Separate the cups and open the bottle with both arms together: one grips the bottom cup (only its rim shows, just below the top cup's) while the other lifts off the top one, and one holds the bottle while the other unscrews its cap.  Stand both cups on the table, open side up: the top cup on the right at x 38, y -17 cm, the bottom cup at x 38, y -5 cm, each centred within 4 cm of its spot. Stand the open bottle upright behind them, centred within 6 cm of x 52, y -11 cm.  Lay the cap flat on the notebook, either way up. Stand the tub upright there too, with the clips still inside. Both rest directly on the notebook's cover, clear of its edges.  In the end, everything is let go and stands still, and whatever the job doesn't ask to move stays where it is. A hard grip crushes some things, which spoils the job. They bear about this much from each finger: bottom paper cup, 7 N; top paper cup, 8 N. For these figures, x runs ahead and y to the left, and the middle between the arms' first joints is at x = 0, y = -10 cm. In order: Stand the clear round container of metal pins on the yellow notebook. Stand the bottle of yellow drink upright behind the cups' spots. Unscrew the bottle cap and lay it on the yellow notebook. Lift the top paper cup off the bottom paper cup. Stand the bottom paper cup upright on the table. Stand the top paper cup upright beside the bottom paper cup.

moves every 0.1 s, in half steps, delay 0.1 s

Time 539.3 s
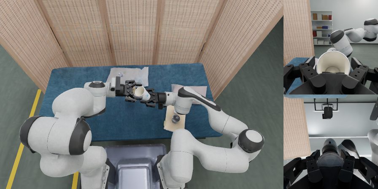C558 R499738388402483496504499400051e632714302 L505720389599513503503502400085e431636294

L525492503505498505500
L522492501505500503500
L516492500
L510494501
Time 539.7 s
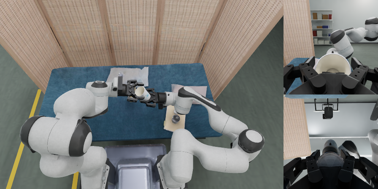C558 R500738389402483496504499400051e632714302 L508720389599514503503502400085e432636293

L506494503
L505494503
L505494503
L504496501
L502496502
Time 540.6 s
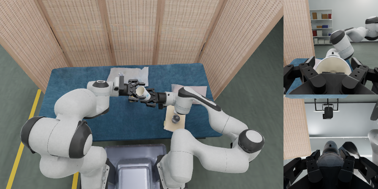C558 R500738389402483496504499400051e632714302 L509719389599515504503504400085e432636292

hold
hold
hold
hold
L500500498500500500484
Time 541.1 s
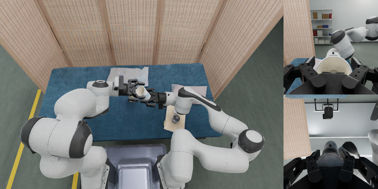C558 R500738389402483496504499400051e632714302 L509719389599515504504504400085e432636292

L500500498500500500484
L500500498500500500487
hold
hold
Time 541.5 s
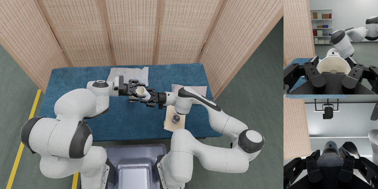C558 R500738389402483497504499400051e632714302 L509719389599515504503504400069e432636292

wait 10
R504504499
R506508501
R514520502
R523532503
R531544504e498478502 L498496500
R539552505e499474504 L496492501
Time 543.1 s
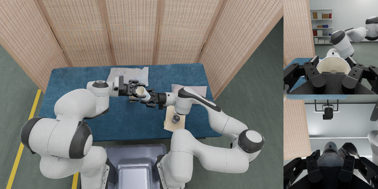C558 R501740389401483497504499400051e632714302 L509719389599515504503504400068e432636292

R543556506 L488482500
R544556508 L482474499
R539548507 L475464497
R533540505 L471458494
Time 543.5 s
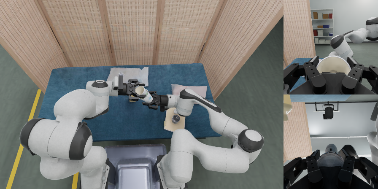C558 R505747389402482498503498400051e632714301 L508717390599515505505504400068e432636290

R531528504 L452470491499504508500
R529520502e497464510 L434482487498504514500
R533514501e497460506 L413494486497504523500
R535512503 L401498486498502527500
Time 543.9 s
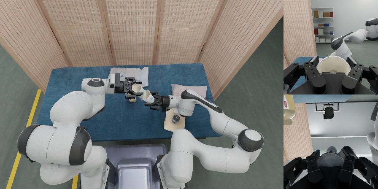C558 R507749389402482497503498400051e632714301 L500713390598520505505504400068e432637285

R535510503 L407500485497502525500
R539508505 L413518484496504527500
R543506504 L419538483496504529500
R537506503 L443536486495504521500
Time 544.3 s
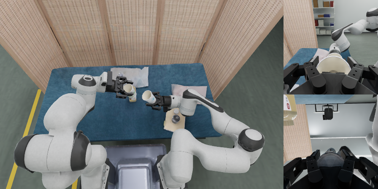C558 R510750389402483496504498400051e632712301 L488715389595532506505503400068e433637280

R529506502 L462556489497504519500
R520506501 L477576493497502519500
R516506502 L481594495497502521500
R512506502 L488606498499504520500
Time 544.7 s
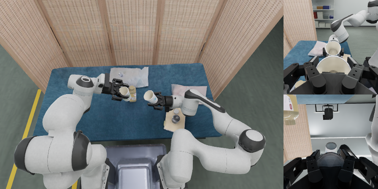C558 R513750389402483496504499400051e632710299 L483721388591540505505501400068e433637280

R509504505 L492614499501506520500
R505500503 L494616501501506518500
L496594503502506514500
R496500503 L499594504502508514500
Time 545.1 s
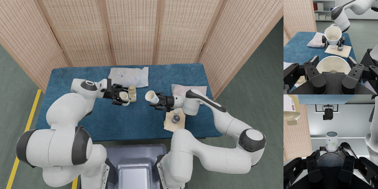C558 R515751389401483497504500400051e632709299 L481736387588548505506500400068e433637285

R494500503 L501596506502506516500
R494500503 L503606506503506518500
R496500503 L505588503502506514500
L505590503502506514500
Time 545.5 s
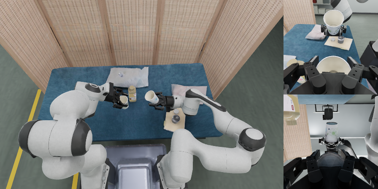C558 R514751389402483496504499400051e632708300 L480749387583555505506500400068e431636293

L505594505502506514500
L505604507502506516500
L507588507502506512500
L509592507501504510500
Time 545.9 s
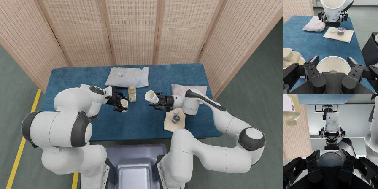C558 R514751390402483496504499400051e632708301 L479760386580560504505499400068e431637300

L508596511501504510500
L508600513504504512500
L510584515503506510500
L512576516503506506500
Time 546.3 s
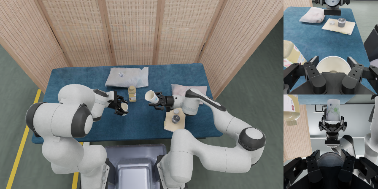C558 R514751390402483496504499400051e632708301 L478773385576565503506499400068e429639310

L513568518503506504500
L511564519505504503500
L510558517
L510552515
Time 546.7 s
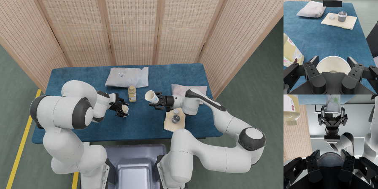C558 R514751390402483496504499400051e632708301 L478779386575566503505498400068e428641317

L512540514
L510536515504504501500
L510534515504504501500
L510536513504504501500
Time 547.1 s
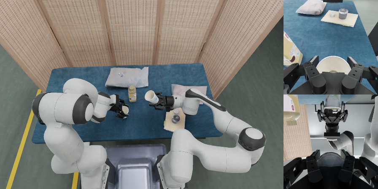C558 R514751390402483496504499400051e632708300 L479783386575566503506498400068e428643322

L510536513504506501500
L510536513504506501500
L510532513504504501500
L510526513
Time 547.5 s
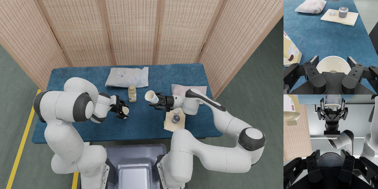C558 R514751390402483496504499400051e632708300 L479786386575566503505498400068e427644324

L508522513
L508518511504504501500
L508516511504506501500
L508516511504506501500
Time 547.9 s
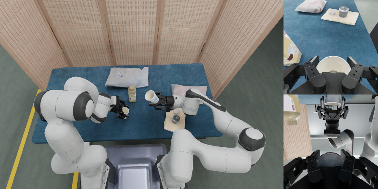C558 R514751390402483496504499400051e632708300 L479787386575566503505499400068e427645326

L508516511
L505514507
L501510504
L498504502
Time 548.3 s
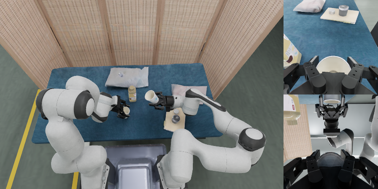C558 R514751390402483496504499400051e632708300 L480789387575566502503500400068e427646328

L496498501
L496496501
L498496498
L498496498
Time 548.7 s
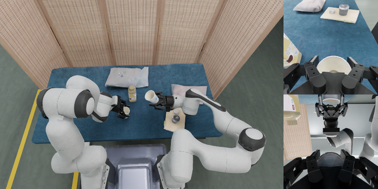C558 R514751390402483496504499400051e632708300 L480789388575566502503500400068e427646329

L498496498
L498496498
L498496498
L499496496
L499496496
L499496496500500500516
L499496496500500500516
L499496496500500500513
L501496496
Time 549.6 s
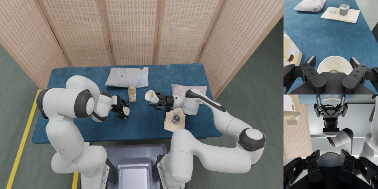C558 R514751390402483496504499400051e632708300 L480789388575566503503500400085e427646329

L501496496
L501498496
L501498496
hold
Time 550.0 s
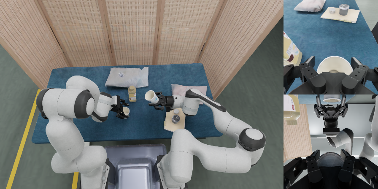C558 R514751390402483496504499400051e632708300 L480789387575567503503501400085e427646328

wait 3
L496482501
L490466499
L482440499
L471420498
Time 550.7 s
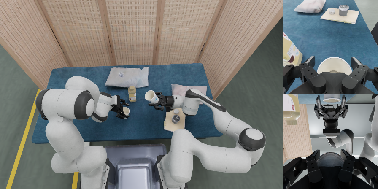C558 R514751390402483496504499400051e632708300 L480787388575566503503501400085e428645326

L490402497499500492500
L512390496499500482500
L544384496500500472500
L568384496499500464500
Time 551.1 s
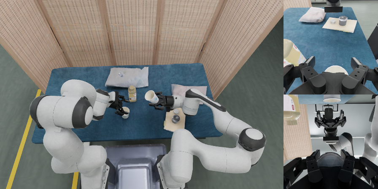C558 R514751390402483496504499400051e632708300 L481773388579561503503502400085e428641316

L583384500500498460500
L591386503500498456500
L598388504502500455500
L600388506502500455500
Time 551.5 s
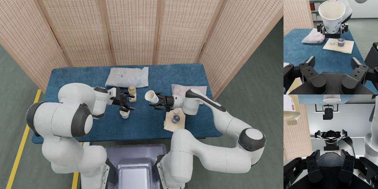C558 R514751390402483496504499400051e632708300 L495753388592540504503502400084e430638308

L600386510504500455500
L601386514504500455500
L570422512504500469500
L540458513504500483500
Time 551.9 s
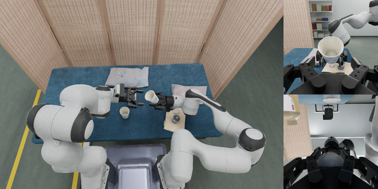C558 R514751390402483496504499400051e632708300 L508738388598520504503503400084e431638305

L516488512501500494500
L504498512
L502502512
L502502512
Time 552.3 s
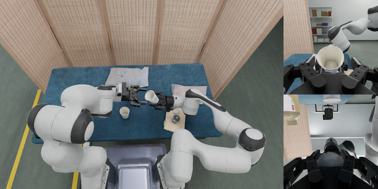C558 R514751390402483496504499400051e632708300 L511734388599516504503503400084e432638305

L502502512
L501504510
L501504508
L501506506
L501504504
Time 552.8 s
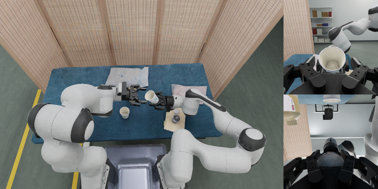C558 R514751390402483496504499400051e632708300 L512734389599515504503503400084e432638305

hold
hold
hold
hold
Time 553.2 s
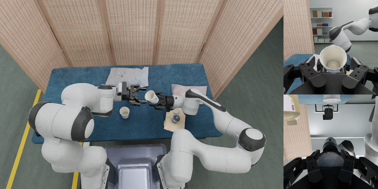C558 R514751390402483496504499400051e632708300 L512735390599515504503503400084e432638307

hold
L510498499
L522498499
L536498501
L545500502501500504500
L545504504
L535510503499498506500
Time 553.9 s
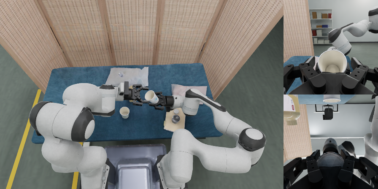C558 R514751390402483496504499400051e632708300 L516733389599514503503503400084e432638307

L529512504499498506500
L525512505497498508500
L525512507497498508500
L525510507497498508500
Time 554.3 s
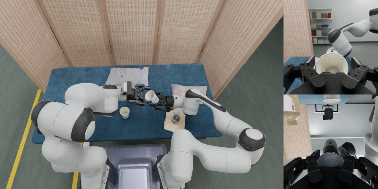C558 R514751390402483496504499400051e632708300 L520733389599514503503504400084e433638307

L527510504497498506500
L527510504497498506500
L521512505497498506500
L515512504497498506500
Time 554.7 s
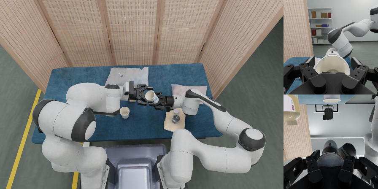C558 R514751390402483496504499400051e632708300 L523733390599515503502504400084e433639308

L509512505497498506500
L507510505497496506500
L507510505497496506500
L506510503497498506500
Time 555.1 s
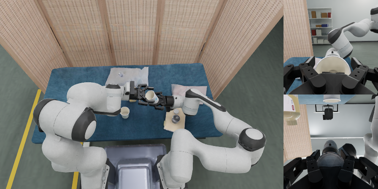C558 R514751390402483496504499400051e632708300 L524733390599515503503504400084e434639308

L506508501497498505500
L504504501
hold
hold
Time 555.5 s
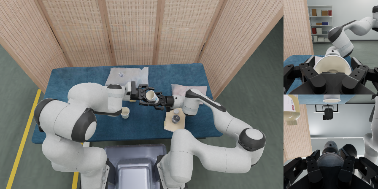C558 R514751390402483496504499400051e632708300 L525734390598517504503503400084e434639308

L496500503
L496500503
hold
hold
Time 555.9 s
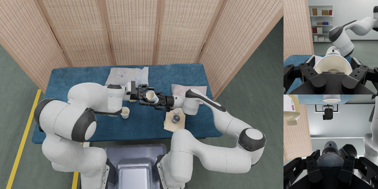C558 R514751390402483496504499400051e632708300 L524734390598517504504502400084e434639308

hold
hold
L500498498500502500484
L500498498500502500484
L500498498500502500487
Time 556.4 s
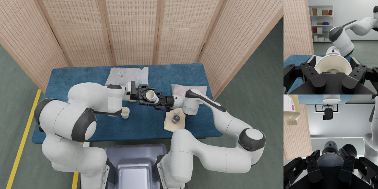C558 R514751390402483496504499400051e632708300 L524734390598517504504502400076e434639308

hold
hold
hold
hold
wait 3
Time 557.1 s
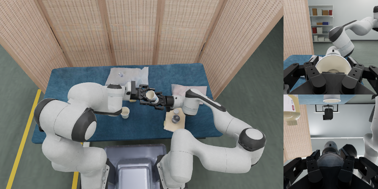C558 R514751390401483496504499400051e632708300 L525734390598517504504502400068e434639308

hold
hold
hold
R500500500500500502534
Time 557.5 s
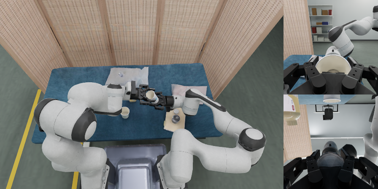C558 R514751390401483496504499400051e632708300 L525734390598518504503502400068e434639308

R500500500500500502534
R500500500500500502531
R500500500500500502522
R500500500500500502514
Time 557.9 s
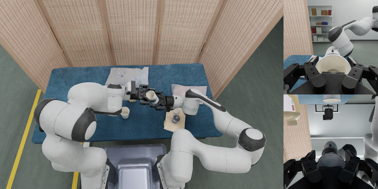C558 R514751390401483496504499400080e632708300 L525734390598517503503502400068e434639308

R500500500500500502505
hold
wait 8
R520500501
R541502502
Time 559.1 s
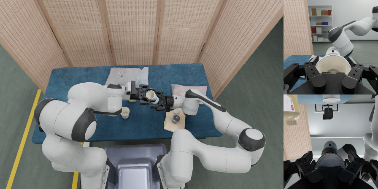C558 R514751389402482496504499400085e632709300 L525734390598517503503502400068e434639308

R569504504
R594506505501502496500
R585508502
R589502500500500486500 L494520499499500508500
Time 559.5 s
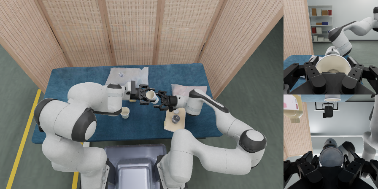C558 R522750391402480497503501400085e632708297 L524734390598517503503502400068e434639308

R589494498497498480500 L486540498500498514500
R579490499497498478500 L484548498499498518500
R583478502498498470500 L478568499499498524500
R583470504497496462500e471388478 L476580499498498531500
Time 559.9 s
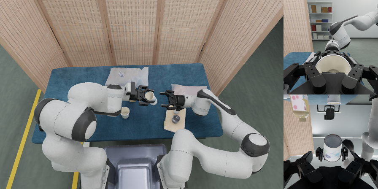C558 R536749392401485498501501400085e631703291 L522739390597523503503502400068e434639309

R587464504496496458500e465376479 L474592500499498535500
R589462504496496454500 L473596498499500536500
R591464501495496450500 L477598497499500536500
R591466501495496450500 L479596495499500536500
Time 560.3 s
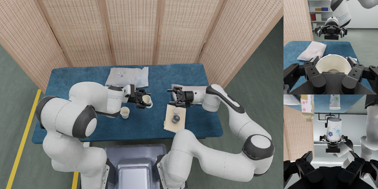C558 R547744394400498498502502400085e628693288 L517750390593536504503501400068e434640312

R564478499494496460500 L490570497500500528500
R538490497494498473500 L490572497498500529500
R513500494494498483500 L486578498499500533500
R499504492495498491500 L482586501499500535500
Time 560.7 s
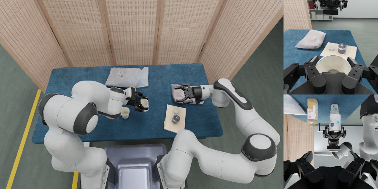C558 R557740395401514498502502400085e624683286 L513762388588548503503500400068e434641316

R497502492495498493500 L484592502499500535500
R497502492495498493500 L488592504500500530500
R497502494497498494500 L493584507500500528500
R495500495 L499562508501500520500
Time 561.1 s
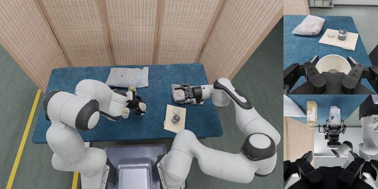C558 R557740394401516497503500400085e623681286 L509776387579562502504499400068e436643321

R495500497 L506552511502502514500
R497500496 L508546513503502510500
L508544513505502507500
L508542511507502507500
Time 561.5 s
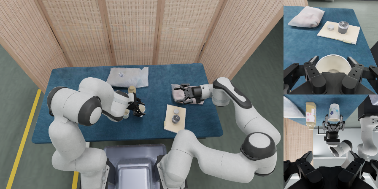C558 R557740394402518496504500400085e623680286 L508782387576565501504497400068e436646326

L508538511507502505500
L508528513507500505500
L508524515507498505500
L508522515507498505500
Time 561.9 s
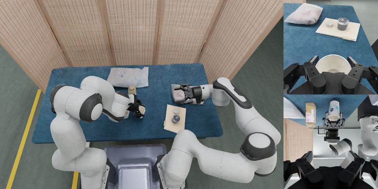C558 R557740393402518497503499400085e622680286 L508786386576565500503497400068e436648330

L508524515507498505500
L508526513507498505500
L508522513507498505500
L508518513507498505500
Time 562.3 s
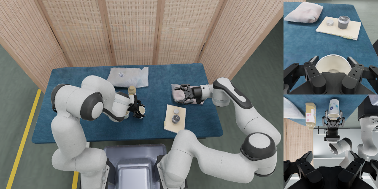C558 R557740393402518497503499400085e622680286 L508788387576565500503497400068e436649332

L508514513507498505500
L506510515509500505500
L506508513509500505500
L506508513507498505500
